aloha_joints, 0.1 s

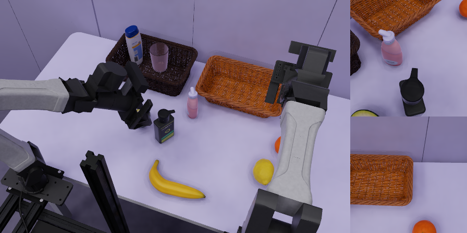R joints 0 72 72 -41 -1 -1, 341 -297 286, 76 2 -65, 3 -100 0, 74. L joints -38 74 40 -4 6 4, 268 80 145, 56 -55 -62, -70 -71 0, 62. Camera -271 -223 982, 55 21 -81, 35 -94 -1
[-0.656, 1.285, 0.697, -0.076, 0.102, 0.077, 0.84, 0.005, 1.261, 1.265, -0.711, -0.016, -0.012, 1.00]

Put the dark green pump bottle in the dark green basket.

[-0.664, 1.275, 0.699, -0.047, 0.105, 0.074, 0.84, 0.005, 1.261, 1.265, -0.711, -0.016, -0.012, 1.00]
